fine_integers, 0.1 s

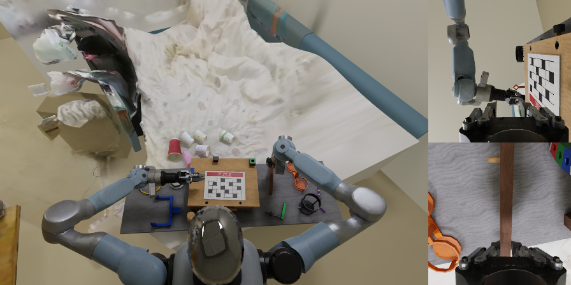R 502 -326 140, 24 -4 -97, 23 97 1, 18. L 397 44 281, 0 -100 -7, 4 7 -100, 38. Camera -92 0 1296, 56 -2 -83, -5 -100 -2
50182,-32598,13977,3402,28754,-207,1775,39743,4386,28107,483,22757,-21281,3770

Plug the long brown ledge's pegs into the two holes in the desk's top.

48701,-32783,17325,4797,28635,777,0,39518,1408,27803,533,22810,-21301,3820
